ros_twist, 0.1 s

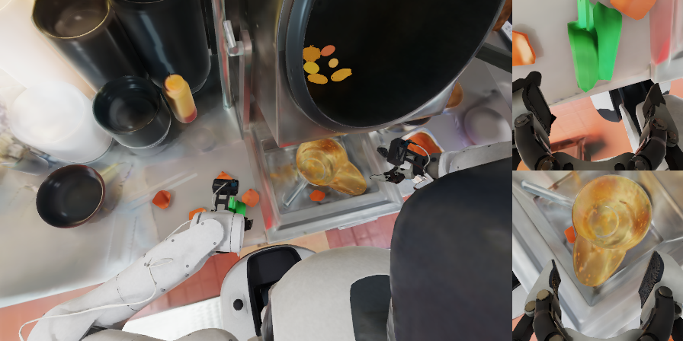R 328 -303 131, 40 59 -70, 83 -56 0, 91. L 251 167 96, 15 -12 -98, -27 -96 8, 100. Camera 180 163 870, 26 -12 -96, -22 -97 6

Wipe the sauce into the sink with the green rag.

right_twist: {linear: {x: 0.002, y: 0.006, z: -0.004}, angular: {x: 0.00, y: -0.02, z: 0.03}}
right_gripper: {position: 0.092}
left_twist: {linear: {x: -0.003, y: -0.004, z: 0.002}, angular: {x: 0.00, y: 0.00, z: 0.00}}
left_gripper: {position: 0.100}
